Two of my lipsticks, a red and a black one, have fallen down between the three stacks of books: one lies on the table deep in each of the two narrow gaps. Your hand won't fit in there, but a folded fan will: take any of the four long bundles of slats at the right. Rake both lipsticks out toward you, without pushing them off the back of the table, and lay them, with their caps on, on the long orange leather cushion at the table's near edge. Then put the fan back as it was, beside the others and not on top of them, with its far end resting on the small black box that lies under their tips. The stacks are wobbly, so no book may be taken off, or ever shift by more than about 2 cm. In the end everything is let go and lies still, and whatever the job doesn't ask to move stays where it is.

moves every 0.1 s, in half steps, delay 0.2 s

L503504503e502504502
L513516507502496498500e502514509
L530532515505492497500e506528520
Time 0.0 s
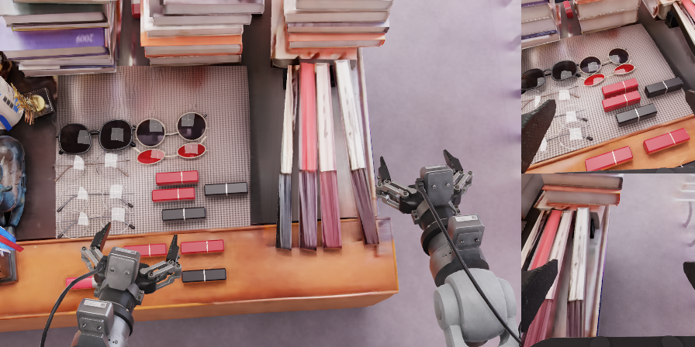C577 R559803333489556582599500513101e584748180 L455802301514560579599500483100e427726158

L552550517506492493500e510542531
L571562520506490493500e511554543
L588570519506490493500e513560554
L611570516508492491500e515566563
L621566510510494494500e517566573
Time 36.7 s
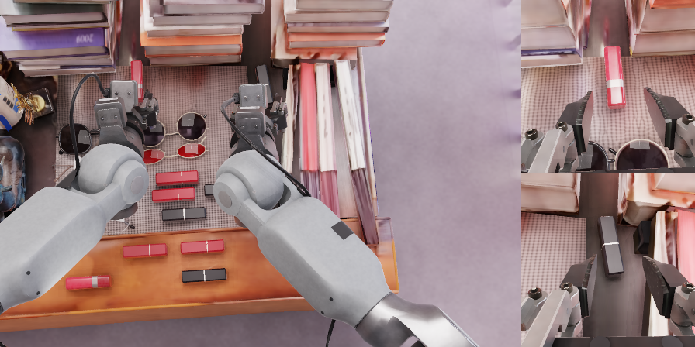C577 R501831364511573567598483503042e557760247 L444832365496577564600500507043e397736249

R503510507499500494500
R501510506
R502508500
R505506497e511494517
R507506497e511494515
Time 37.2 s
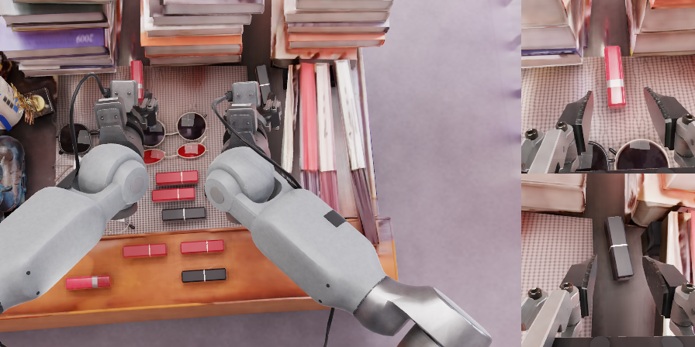C577 R499833366512574566598482502042e557758252 L443832365496577564600500507043e397736249

R510502500
R509504498
R509504498
R509504498
R505504497
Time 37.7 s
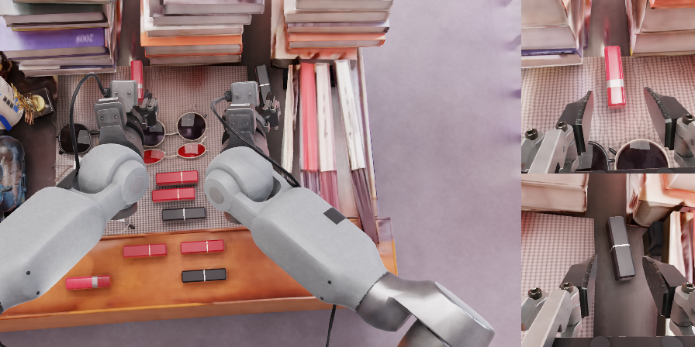C577 R499833366512574566598482502042e558758254 L443832365496577564600500507043e397736249

hold
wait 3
R501506504 L499506504498500500500
R502512509498498500500 L498512508
R502524519498494500500e516484538 L500524520498498500500
R502528527500492500500e518480549 L503534525
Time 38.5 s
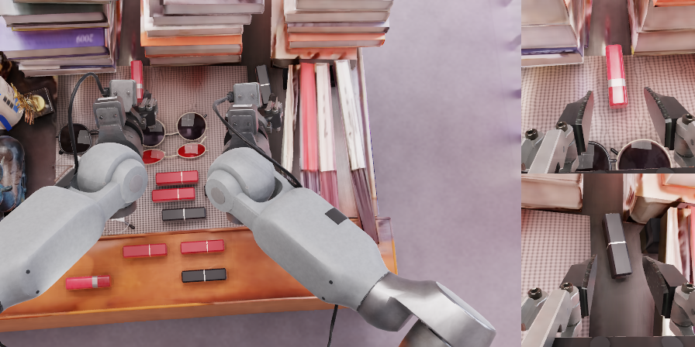C577 R500834365513574566598481502042e559757255 L443832366496578563600500507043e398736250

R511518525501494496500 L501524516
R508516518 L497520514498498502500
R500518518 L499520516
R502518519500498500500e503484531 L504520517
R504514517e507484532 L499518512
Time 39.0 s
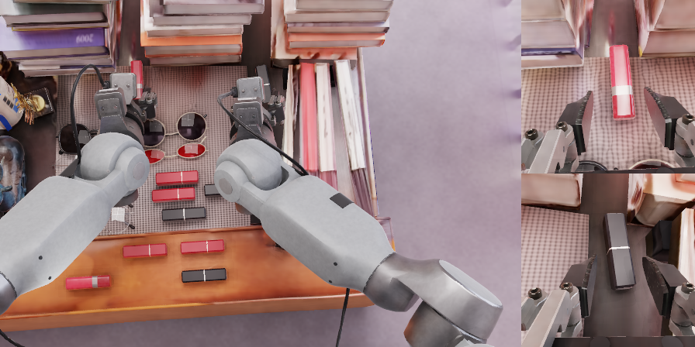C577 R501840370510575566598481506042e561754261 L442838370495579562600500509043e402738253

R506508520 L501514513
R503510515 L504512511
R500510510 L504512511
R498504508 L503508507
R498504508e502488519 L503506507
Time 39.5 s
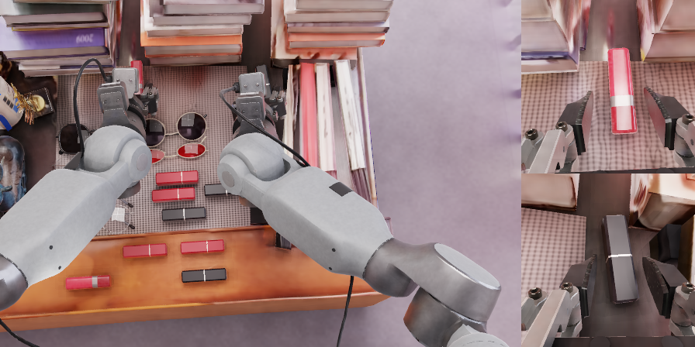C577 R501844373510575565598481507042e560752266 L442842373495579561600500509043e405740256

R498504510e501486523 L505508507
R504500511502498498460 L505506505502500500460
R505500507502500498460 L504502501502500500460
R501500504500500500470 L504500499500500500467
R500500502500500500479 L504502499500500500480
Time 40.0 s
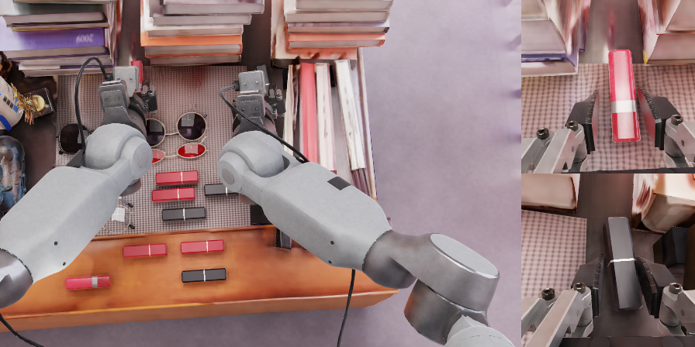C577 R501845374509575566598481507026e560750269 L442843375494578562600500509026e407740257

R500500500500500500479 L504502499500500500480
R500500500500500500479 L504502499500500500480
L504502499
hold
hold
hold
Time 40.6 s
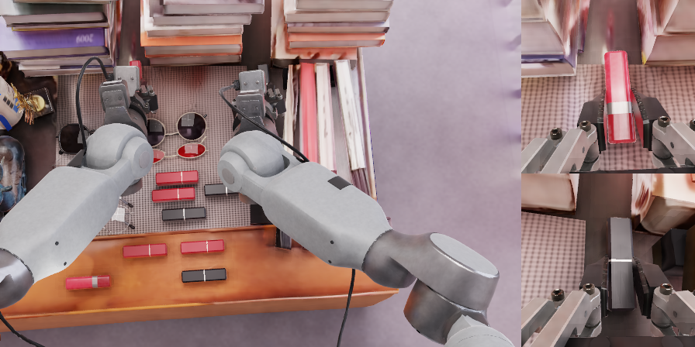C577 R501845375510574566598481507022e560750269 L442843375494578562600500509020e407740257

hold
R500492498 L501492496
R499484494 L500484492
R498462481 L500462480
R494444470 L497444469
R490434451501498504490 L502434451500504498490
R486434433501496506490e560506476 L508436436500508498490
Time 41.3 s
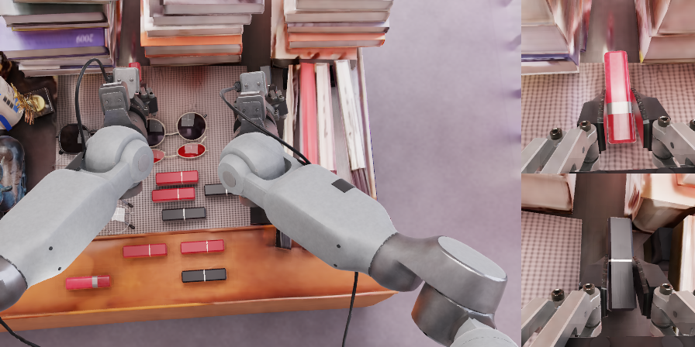C577 R502841372511575566598480507022e563751268 L442839372494579562600501509020e403739255

R488458424500496510490e563504473 L508458424500514498490
R483474425499494512490 L513478423500518498490
R487488426499494512490 L510490426500518500490
R489492428499494514490 L510496426500520500490
R490496424499492514490 L510498424500522500490
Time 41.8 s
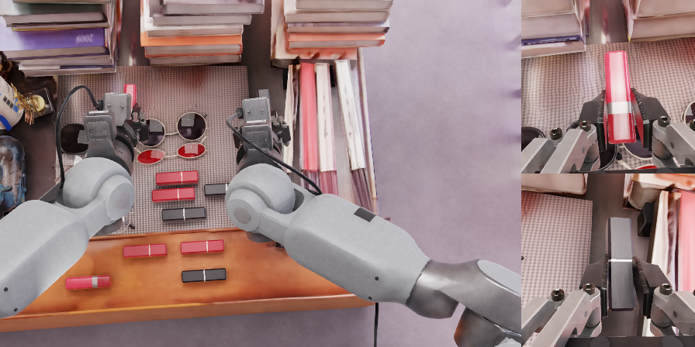C577 R501830356505575566599486509022e577753260 L443828356500578562600500500020e390731244

R490498422499492514490 L507500420500522500490
R492498451500496508490 L507500450500514500490
R492498451499490504490 L505502448498514500490
R492498441499484504490 L509500439500522500490
R493504427499482506490 L502504427500524502490
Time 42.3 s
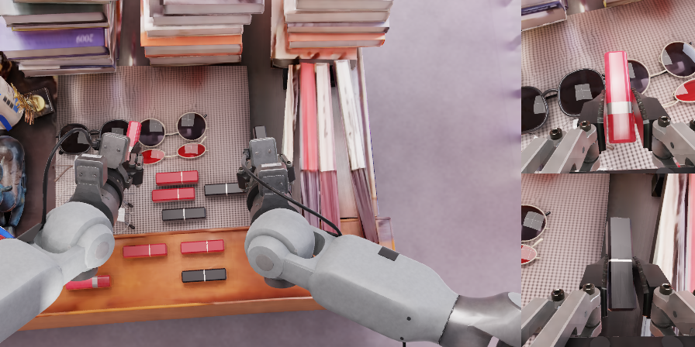C577 R500830340494576565599495514022e587753251 L445828341510578562599500484020e382722236

R491504427499478504490 L506506426498524500490
R492502425500474502490 L508506426498526500490
R494502433500476500490e540486474 L504506433500524500490
R492504431500474500490e538486474 L505506431500524500490
R491504427500472502490 L505506428498526500490
